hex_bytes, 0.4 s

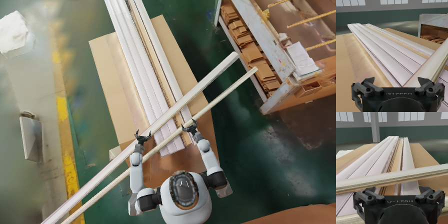R 67 1608 577, -43 31 85, 89 0 45, 102. L -304 1594 496, 11 36 93, 99 4 -13, 102. Camera 1750, -6 92 38, 100 6 0

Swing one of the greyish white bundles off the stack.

8008008008008008000007CE9B49D653569E98B000
